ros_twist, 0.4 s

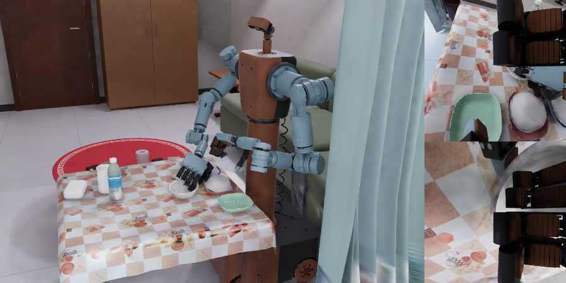R 402 70 28, 22 -32 -92, -81 -58 0, 3, tips -71 -82 99, -68 -98 103, -41 -92 86, -14 -81 60, 5 -92 53. L 287 223 199, 35 19 -92, 48 -88 0, 132, tips -81 51 120, -112 199 97, -86 211 93, -12 82 61, 8 92 54. Camera 905 1736 894, -32 -88 -34, -94 34 0

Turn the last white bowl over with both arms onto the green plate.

right_twist: {linear: {x: -0.039, y: -0.030, z: 0.172}, angular: {x: 0.22, y: 0.30, z: -0.05}}
right_gripper: {position: 0.000}
right_thumb: {thumb_x: 0.000, thumb_y: 0.000, thumb_z: 0.000}
right_index: {index_x: 0.000, index_y: 0.000, index_z: 0.000}
right_middle: {middle_x: 0.000, middle_y: 0.000, middle_z: 0.000}
right_ring: {ring_x: 0.000, ring_y: 0.000, ring_z: 0.000}
right_little: {little_x: 0.000, little_y: 0.000, little_z: 0.000}
left_twist: {linear: {x: -0.024, y: -0.130, z: -0.005}, angular: {x: 0.58, y: -1.09, z: -0.64}}
left_gripper: {position: 0.133}
left_thumb: {thumb_x: 0.000, thumb_y: 0.000, thumb_z: 0.000}
left_index: {index_x: 0.000, index_y: 0.000, index_z: 0.000}
left_middle: {middle_x: 0.000, middle_y: 0.000, middle_z: 0.000}
left_ring: {ring_x: 0.000, ring_y: 0.000, ring_z: 0.000}
left_little: {little_x: 0.000, little_y: 0.000, little_z: 0.000}
